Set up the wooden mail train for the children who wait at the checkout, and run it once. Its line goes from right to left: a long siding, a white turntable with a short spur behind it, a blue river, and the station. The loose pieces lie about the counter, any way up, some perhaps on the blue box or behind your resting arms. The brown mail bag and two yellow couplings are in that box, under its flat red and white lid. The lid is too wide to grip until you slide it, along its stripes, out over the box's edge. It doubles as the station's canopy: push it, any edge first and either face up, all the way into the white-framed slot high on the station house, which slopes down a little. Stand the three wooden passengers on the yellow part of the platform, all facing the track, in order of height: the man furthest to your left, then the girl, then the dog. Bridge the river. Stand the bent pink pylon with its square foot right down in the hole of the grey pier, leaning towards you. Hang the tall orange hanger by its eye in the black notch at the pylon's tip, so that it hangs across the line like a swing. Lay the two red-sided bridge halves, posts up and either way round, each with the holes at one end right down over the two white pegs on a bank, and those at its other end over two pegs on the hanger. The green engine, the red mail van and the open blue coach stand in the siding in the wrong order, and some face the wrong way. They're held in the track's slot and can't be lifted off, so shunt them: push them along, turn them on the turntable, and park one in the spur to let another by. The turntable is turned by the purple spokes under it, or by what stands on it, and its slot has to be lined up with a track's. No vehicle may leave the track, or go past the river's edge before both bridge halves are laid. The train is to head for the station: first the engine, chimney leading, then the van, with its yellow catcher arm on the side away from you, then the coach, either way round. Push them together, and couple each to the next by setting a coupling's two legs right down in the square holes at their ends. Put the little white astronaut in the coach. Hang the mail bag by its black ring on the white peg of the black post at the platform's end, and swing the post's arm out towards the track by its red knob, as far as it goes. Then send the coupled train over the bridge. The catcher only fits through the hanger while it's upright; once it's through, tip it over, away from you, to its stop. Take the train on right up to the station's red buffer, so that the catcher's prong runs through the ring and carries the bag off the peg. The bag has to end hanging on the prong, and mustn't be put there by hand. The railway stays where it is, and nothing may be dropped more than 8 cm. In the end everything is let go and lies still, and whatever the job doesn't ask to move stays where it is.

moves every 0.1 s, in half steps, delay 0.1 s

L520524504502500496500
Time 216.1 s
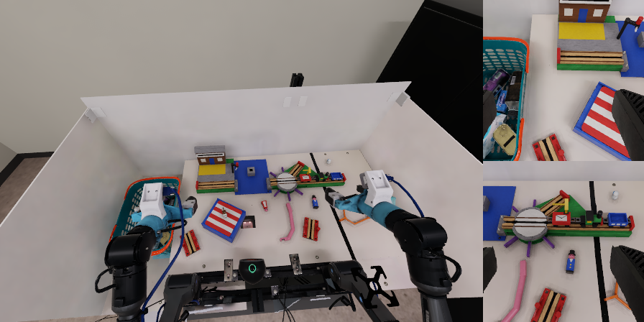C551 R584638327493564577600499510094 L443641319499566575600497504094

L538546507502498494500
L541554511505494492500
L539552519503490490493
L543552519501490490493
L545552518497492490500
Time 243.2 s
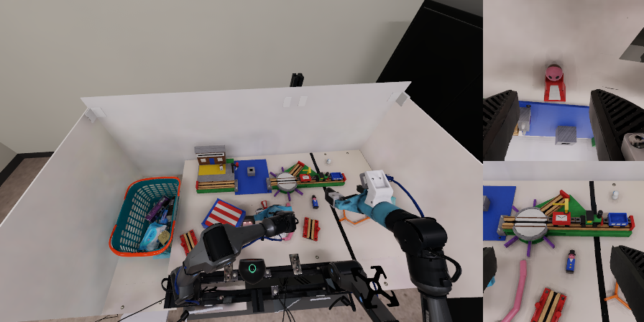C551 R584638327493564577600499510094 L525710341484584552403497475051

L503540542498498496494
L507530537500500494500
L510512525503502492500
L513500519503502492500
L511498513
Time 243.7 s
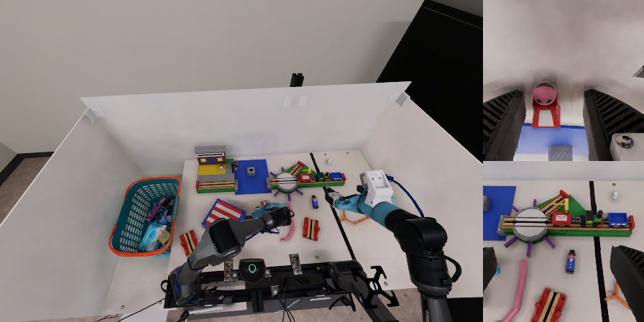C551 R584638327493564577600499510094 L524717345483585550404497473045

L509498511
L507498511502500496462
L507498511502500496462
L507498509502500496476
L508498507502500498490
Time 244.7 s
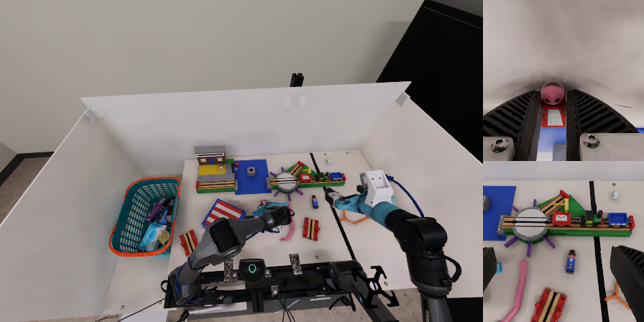C551 R584638327493564577600499510094 L526715347486584552403499474018

L494438496
L492450493
L491468493
L491482493
L492486493
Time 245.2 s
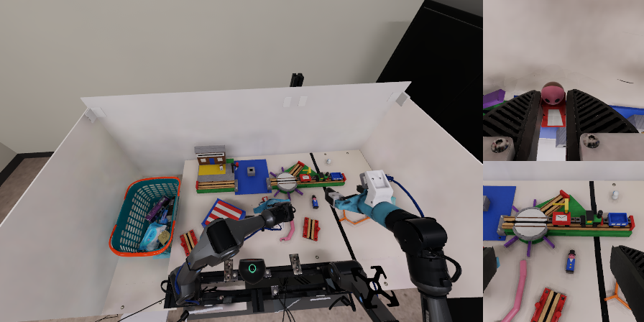C551 R584638327493564577600499510094 L527709348486584552403499474018

L492486493
L492486493
L494488496
L498492496
L500496498
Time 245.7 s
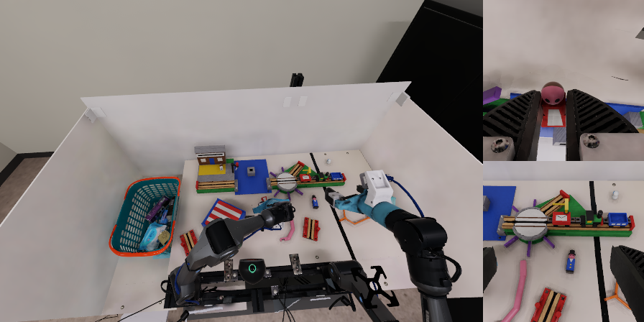C551 R584638327493564577600499510094 L525708347484584552404498474018

hold
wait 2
L487492509503488488490
L470486520506476476490
L460482529508466469490
L455486535509462467490
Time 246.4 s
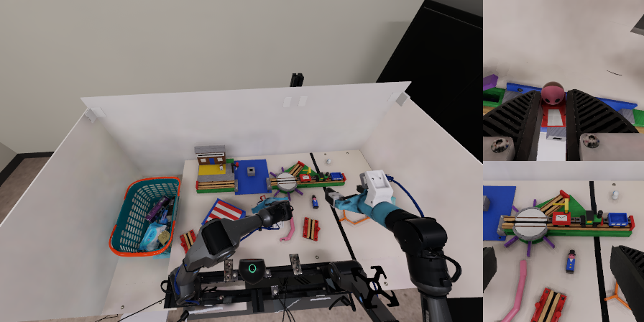C551 R584638327493564577600499510094 L523705348486584552406505467018

L455488535509462467490
L457486535509462465490
L457486535511462465490
L459486535511462465490
L459486535511462465490
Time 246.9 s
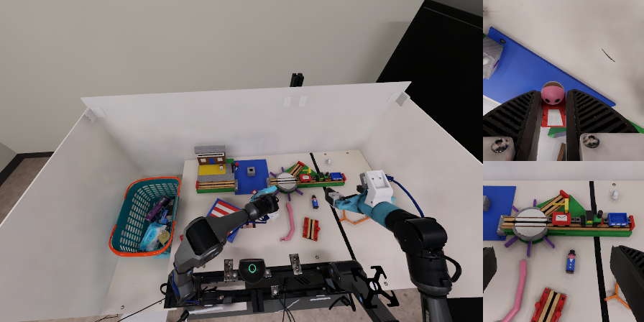C551 R584638327493564577600499510094 L514700355492583555424530442018

L459484535511462465490
L459484535511464465490
L459484535511464465490
L459484535509464465490
L459486533509464465490
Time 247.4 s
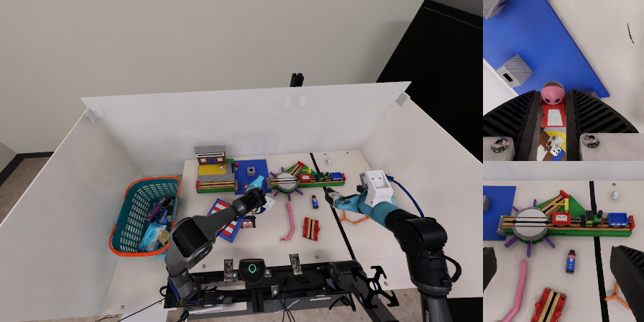C551 R584638327493564577600499510094 L506696361496581559451550428018

L459484533509464463490
L459486533509464463490
L459484533511464463490
L459484533511464463490
L461484533511464463490
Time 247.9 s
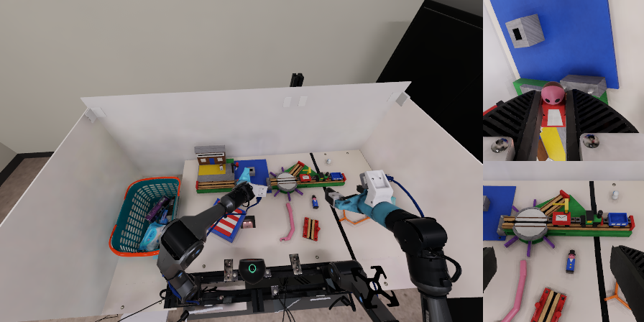C551 R584638327493564577600499510094 L497692367499578563485562423018

L461484533511466461490
L461484533511466461490
L461484533511466461490
L461482533509468461490
L461482533509468461490
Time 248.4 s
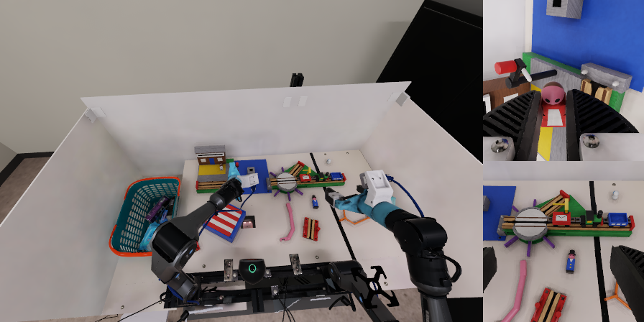C551 R584638327493564577600499510094 L489687374501573569520567429018

L461482533511468459490
L461484531509466457490
L461484531509468457490
L461482531511470459490
L461482531511470457490
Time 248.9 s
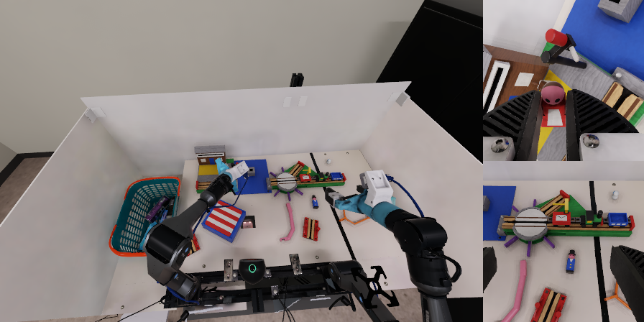C551 R584638327493564577600499510094 L480683380503567574553562442018

L461484531510470455490
L461486533509472457490
L461490531510472455490
L463496531508474452490
L465502531506476450490
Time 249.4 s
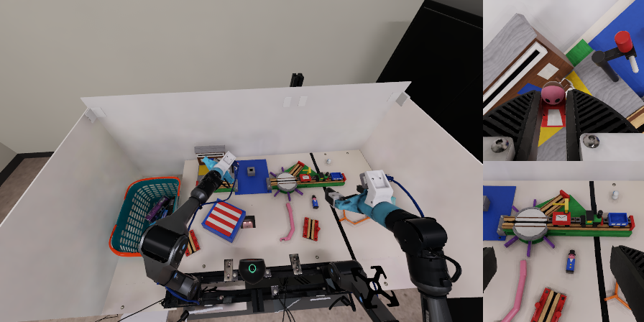C551 R584638327493564577600499510094 L471679387504561579579547460018

L465512531504476448490
L465524531504478448490
L465540531506478450490
L465552531508480452490
L465562531507476458490
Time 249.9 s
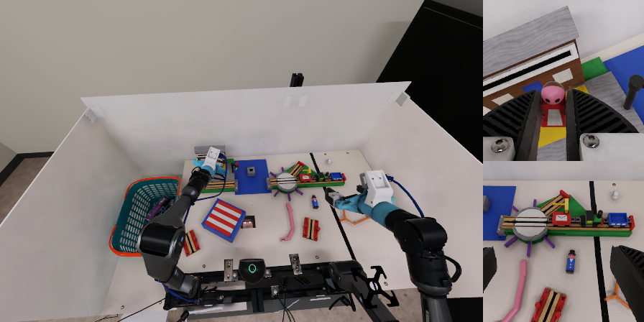C551 R584638327493564577600499510094 L464683392510556582596517476018

L468560528507476466490
L472554524506476474490
L479536516505482484490
L479532514505482492490
L481530513504482496490
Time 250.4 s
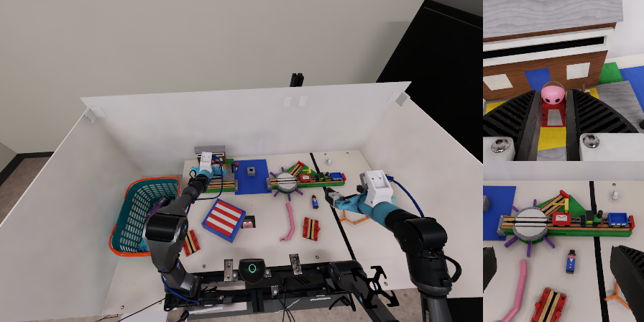C551 R584638327493564577600499510094 L460691396508553584599502489018

L481530511504484498490
L485530507502484500490
L485528507502486500490
L485526507502486502490
L483524507504486502490
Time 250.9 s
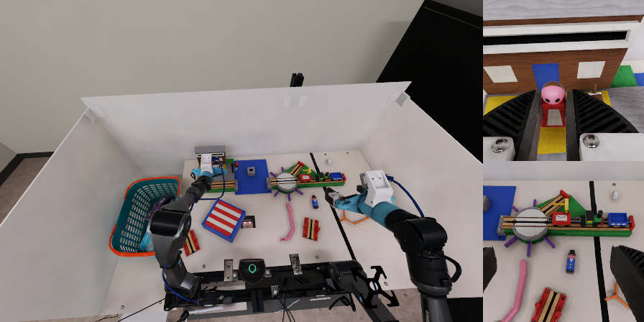C551 R584638327493564577600499510094 L458696398501552585600500499018

L483522507504488502490
L484518505504490502490
L488514503502492502490
L490510501
L490510499
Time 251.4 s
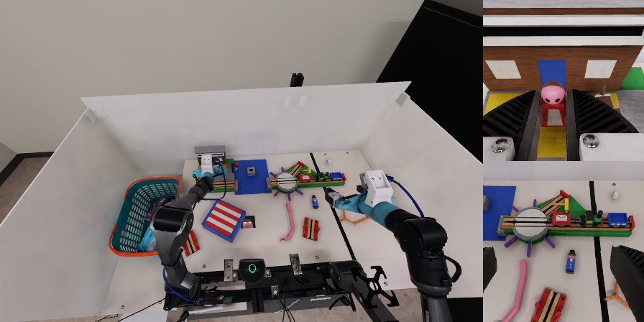C551 R584638327493564577600499510094 L457698399497551586600500503018

L490508501
L492508501
L494506500
L496506498
L498504498
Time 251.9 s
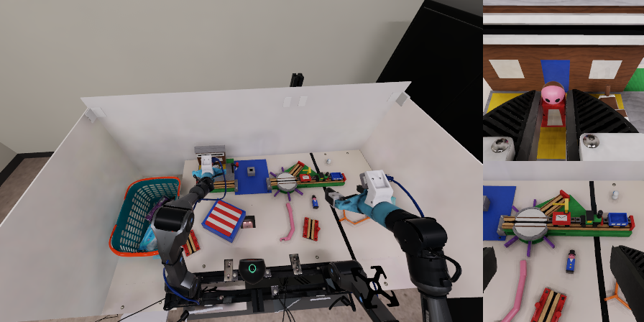C551 R584638327493564577600499510094 L456698399495551586600501505018

L498504498
hold
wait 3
L498496502498500498490
L494492504498498496490
L496492504
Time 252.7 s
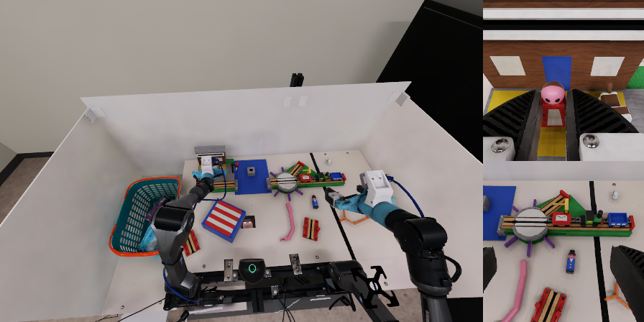C551 R584638327493564577600499510094 L456699398495551586600501505018

L496492504
L498494506
L498500506
L498504506
L498508506
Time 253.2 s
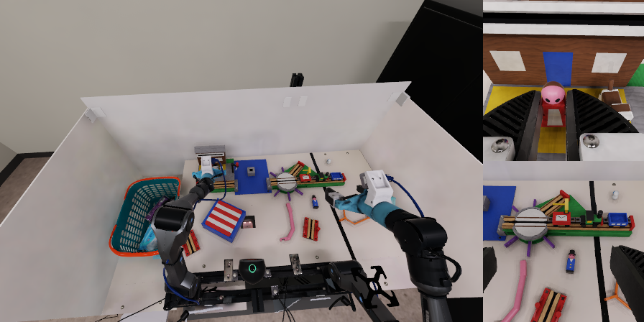C551 R584638327493564577600499510094 L456700398495552585600500505018

L496510506
L494510504
L494504504
L494502502
L494502502
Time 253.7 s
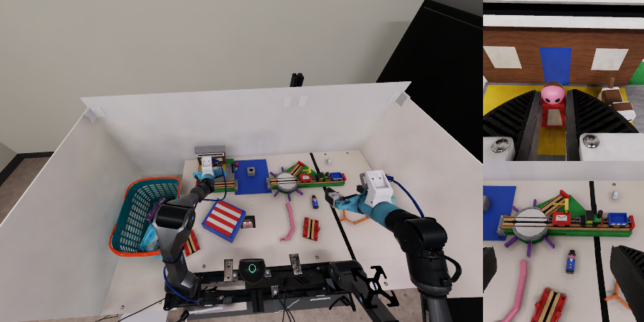C551 R584638327493564577600499510094 L456702399496552586600500505018

L494502502
L494502502
L494502500
L494502500
L496502500
L498502500498500500520
L500502500498500500520
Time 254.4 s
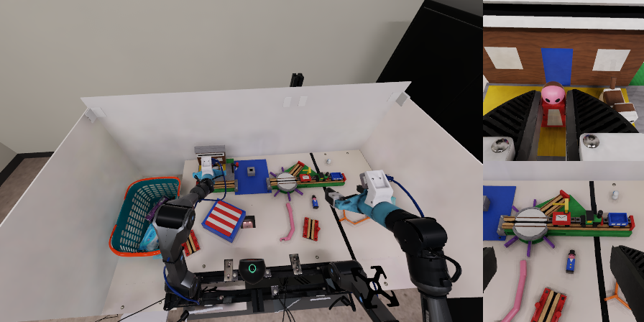C551 R584638327493564577600499510094 L456702399496551586600500505023

L500500500498500500514
hold
hold
hold
L502496502
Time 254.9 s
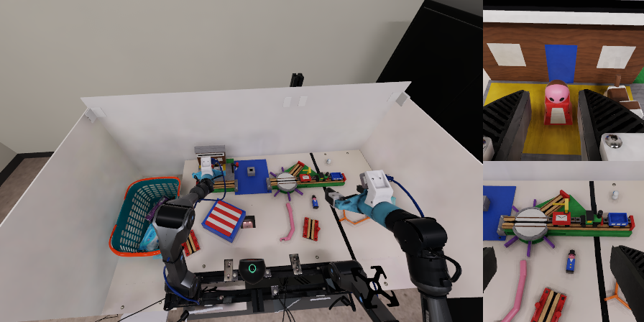C551 R584638327493564577600499510094 L455703399495552585600500506036

L503486488
L506476474
L505474464
L509478465
L508486471
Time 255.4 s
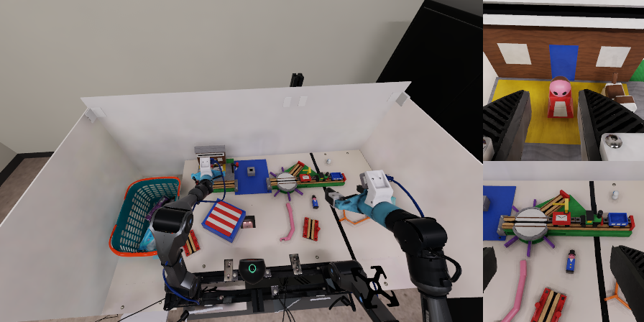C551 R584638327493564577600499510094 L455699395495552585600499507036

L508488475
L508490477
L508490479
L508490479
L506490478
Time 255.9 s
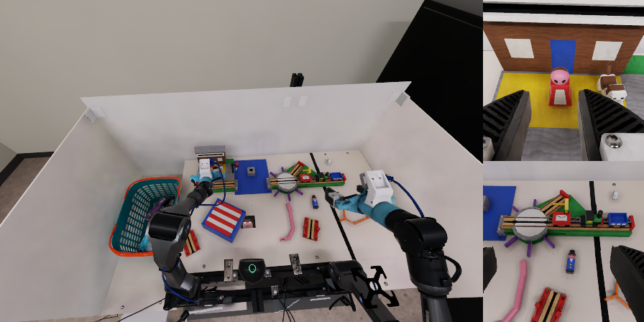C551 R584638327493564577600499510094 L456697391495552585600499506036

L505494484
L505496490
L507498492
L507498492
L507498492
L506498494
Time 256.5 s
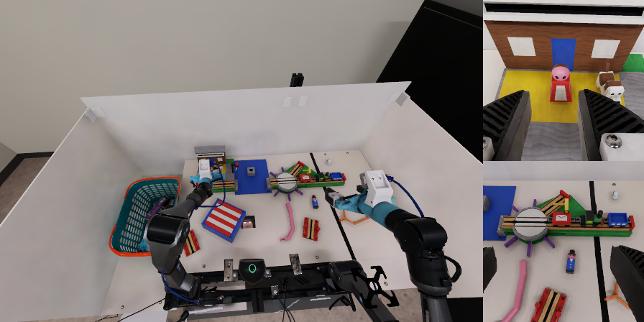C551 R584638327493564577600499510094 L456696390495552585600499506036

L504498496
hold
hold
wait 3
R501528508496502500500
R505558516492504499500
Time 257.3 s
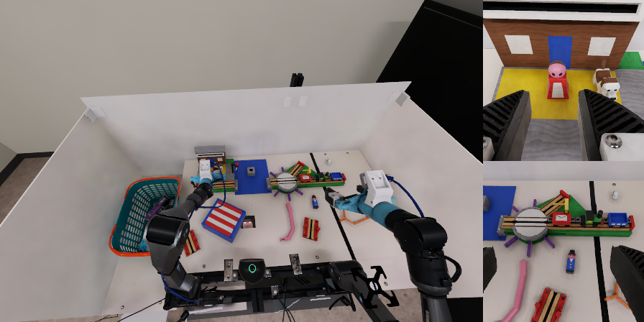C551 R584639327493564576600499510094 L456696389496552585600499506036

R506580525488506501500
R506556521494504500500
R508554523494506500494
R508562527492506499494
R508578531490506499500
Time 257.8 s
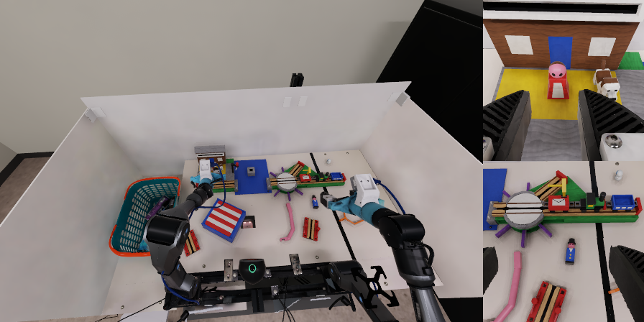C551 R584653330495570571600500506089 L456696389495552585600499506036

R508558523492506499500
R510558525492506499500
R510564527492506499500
R512578531490508499500
R508558523492506499500
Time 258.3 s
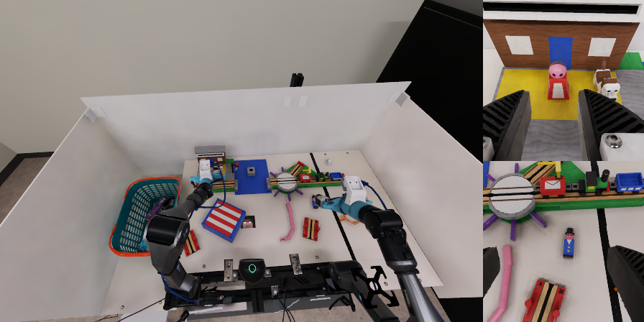C551 R585668335497575566600501503088 L456696389495552585600499506036

R510556523492506497493
R510564527492506497493
R510580529490506497500
R508558521492504499500
R508558523494504500500
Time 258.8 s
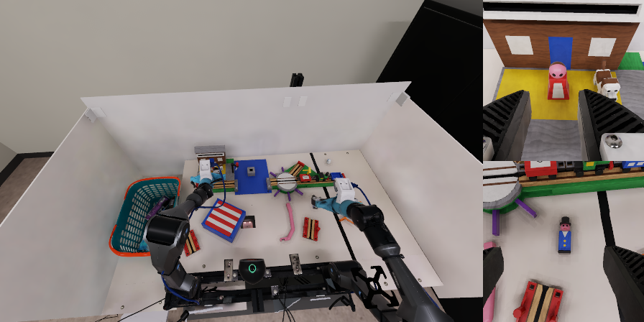C551 R587682339500581559600501498082 L456696389495552585600499506036

R508566525492504499500
R506574527490506499500
R506556521492504499500
R507550519494504498493
R507542517496502498493
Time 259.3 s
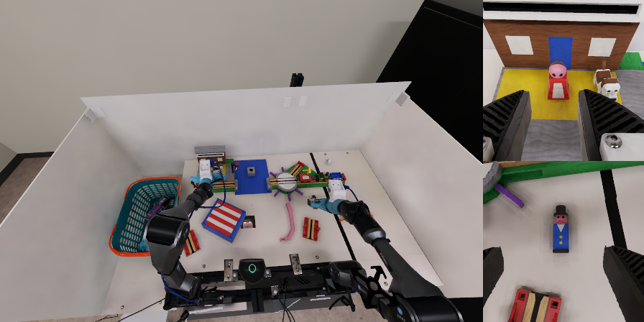C551 R588695342502585553600501495079 L456696389495552585600499506036

R507542517
R505536512496502500500
R505530510
R505524508496502498500
R505522508
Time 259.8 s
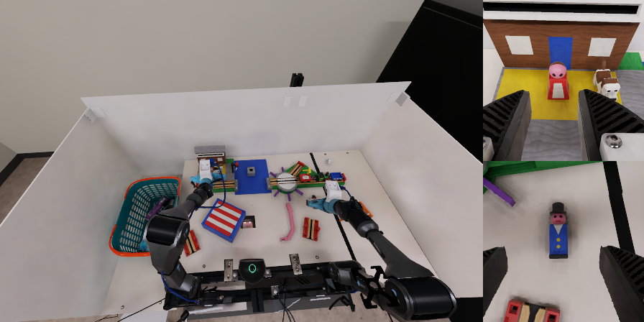C551 R588701344503586551600501494075 L456696389495552585600499506036

R506522506
R504522506498500500500
R502522506496500500500
R502516504
R502508504
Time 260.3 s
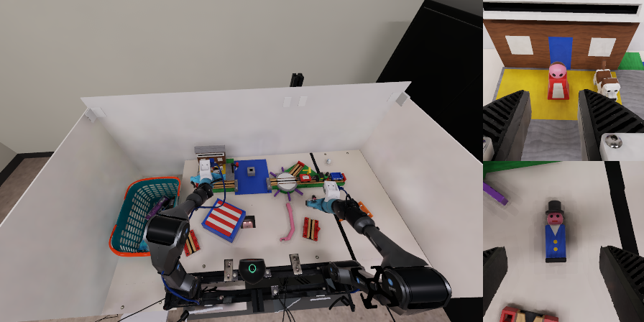C551 R589705345503587549600500493075 L456696389495552585600499506036

R502504504
R502502504
R502502504
R502502504
hold
hold
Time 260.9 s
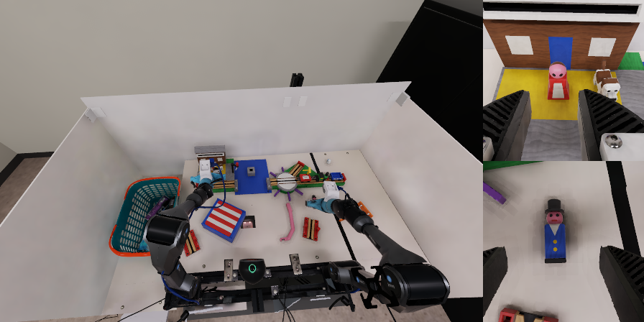C551 R589706346504587549600500492075 L456696389495552585600499506036

hold
hold
R501512508502500498479
R501524518502498498479
R502540526500498500481
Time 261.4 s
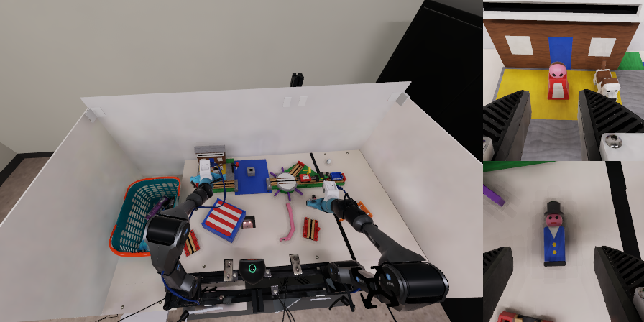C551 R589706347504587549600500493061 L456696389495552585600499506036

R502550528500498500490
R502546524500500500495
R500538520
R501522510
R500510502
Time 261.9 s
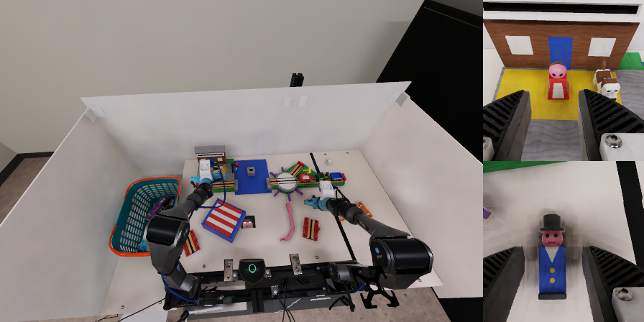C551 R589715352504587550600499494047 L456696389495552585600499506036

R500504498
R500504496
R500504494498500500461
R500504496500500500461
R500502496500500500476
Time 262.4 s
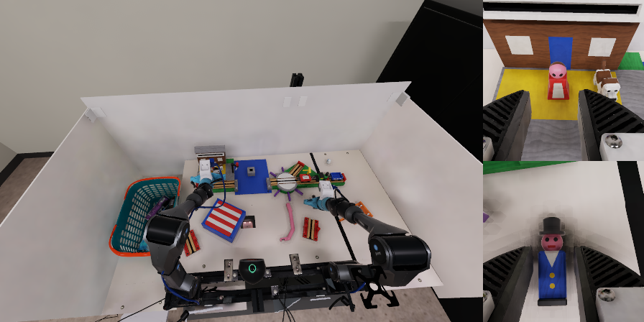C551 R589715353504587550600499494021 L456696389495552585600499506036

R500502496500500500488
R500502494498500500488
R500502496498500500488
R500484496
R500464496
R500450498
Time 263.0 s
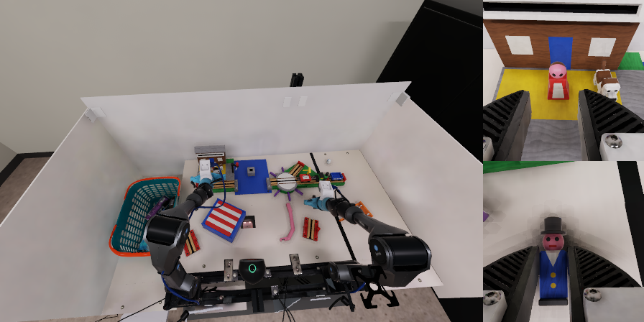C551 R590715352504587549600499494021 L456696389495552585600499506036

R500438506
R499452510
R499468508
R497482508
R497484508
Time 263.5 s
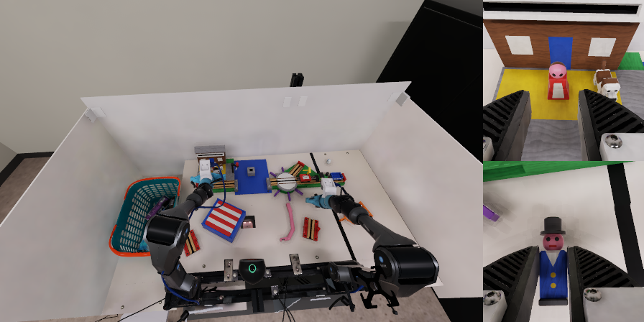C551 R590709351504588548600499494021 L456696389495552585600499506036

R497484510
R497484510
R497486508
R498492504
R500496502
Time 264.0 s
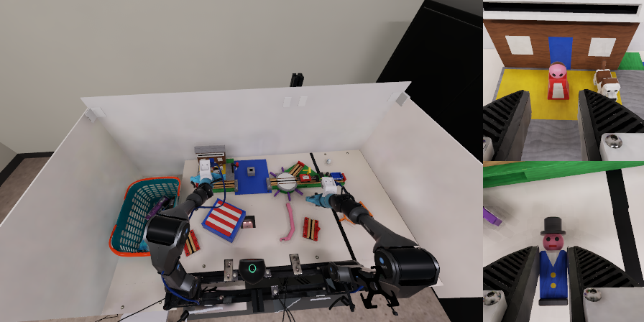C551 R590707352504587549600499493022 L456696389495552585600499506036

hold
hold
R475498490502484500490
R449498480502468500490
R434500471500458500490
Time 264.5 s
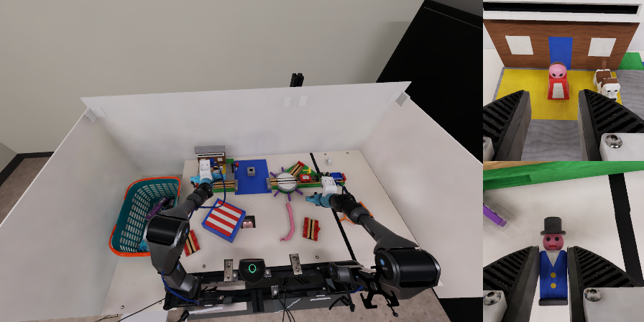C551 R587706352500586551600500500022 L456696389495552585600499506036

R429504464498454500490
R429504462498454500490
R429506462498454498490
R429506460498454498490
R431506460498454500490
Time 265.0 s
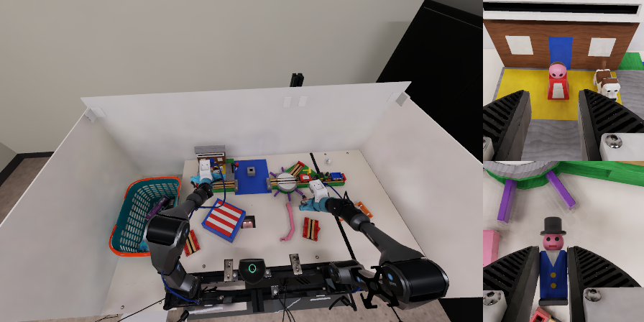C551 R572704346484586549595499533022 L456696389495552585600499506036

R431504460498454500490
R431504462498454500490
R429506460498454498490
R431506460498454498490
R431506462498454498490
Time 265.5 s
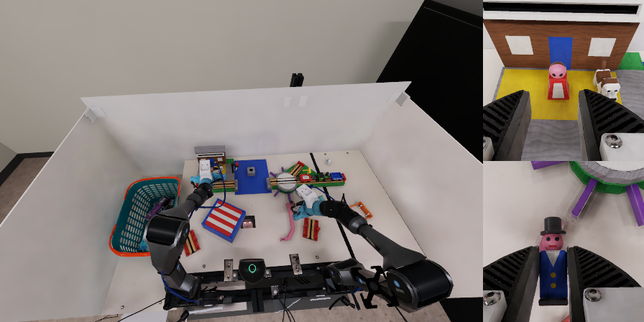C551 R557704339469586541579499562022 L456696389495552585600499506036

R431508464498454500490
R432514469498456500490
R438520471498460500490
R452520476496468500490
R463524481496476500490
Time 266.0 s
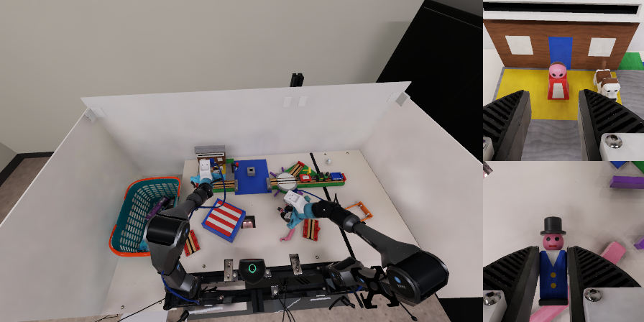C551 R544705333458585530557499582022 L456696389495552585600499506036

R471526486498482500490
R477526486498484498490
R483526491498488498490
R489526491498492498490
R491524493498494498490
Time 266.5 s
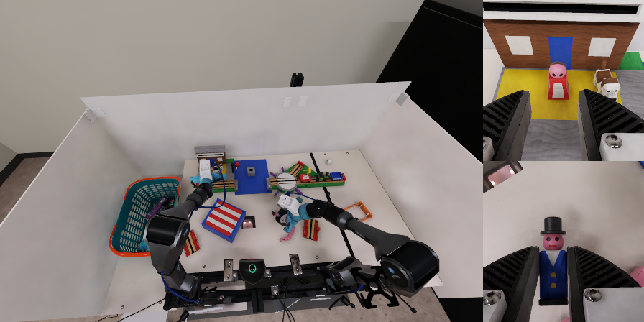C551 R539708331454585525547500588022 L456696389495552585600499506036

R491524491498494498490
R491526491498494498490
R495524492498494498490
R499520492
R503518492
